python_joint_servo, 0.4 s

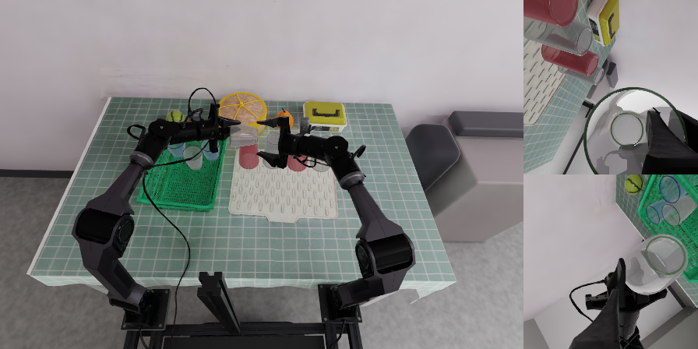R joints 13 89 -80 71 45 42, 382 -56 323, 51 80 -32, -53 0 -85, 86. L joints -15 100 -92 -64 45 -35, 437 23 319, 47 -82 -32, 43 -10 90, 14. Camera -147 -25 926, 56 -4 -83, -3 -100 3
right.servo_j([0.230, 1.545, -1.391, 1.234, 0.794, 0.735])
right.gripper.move(0.086)
left.servo_j([-0.257, 1.739, -1.607, -1.124, 0.792, -0.612])
left.gripper.move(0.014)

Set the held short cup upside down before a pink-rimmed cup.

right.servo_j([0.326, 1.677, -1.435, 1.334, 0.660, 0.638])
right.gripper.move(0.087)
left.servo_j([-0.254, 1.719, -1.611, -1.147, 0.801, -0.598])
left.gripper.move(0.000)
